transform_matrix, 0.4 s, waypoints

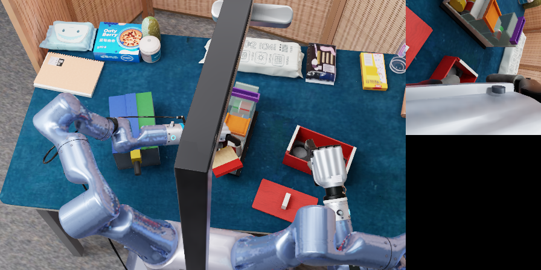R 314 -246 235, 55 46 -70, 66 28 70, 33, tips -23 78 134, -28 130 133, -29 83 76, -47 87 73, -63 88 64. L 312 -10 145, -59 -43 -69, 52 -85 8, 82, tips 33 59 138, 38 159 134, 36 85 76, 53 87 71, 71 91 66. Camera -339 -48 1463, 48 7 -87, 15 -99 0
right matrix: -0.517 0.656 0.550 0.314 0.844 0.282 0.457 -0.246 0.145 0.700 -0.699 0.235; gripper: 0.033; thumb: -0.023 0.078 0.134; index: -0.028 0.130 0.133; middle: -0.029 0.083 0.076; ring: -0.047 0.087 0.073; little: -0.063 0.088 0.064
left matrix: 0.619 0.517 -0.591 0.312 0.305 -0.852 -0.425 -0.010 -0.723 0.083 -0.685 0.145; gripper: 0.082; thumb: 0.033 0.059 0.138; index: 0.038 0.159 0.134; middle: 0.036 0.085 0.076; ring: 0.053 0.087 0.071; little: 0.071 0.091 0.066

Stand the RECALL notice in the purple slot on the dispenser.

right matrix: -0.608 0.525 0.595 0.317 0.793 0.386 0.471 -0.183 0.017 0.759 -0.651 0.242; gripper: 0.031
left matrix: 0.504 0.596 -0.625 0.338 0.284 -0.798 -0.532 -0.054 -0.816 0.091 -0.571 0.181; gripper: 0.060
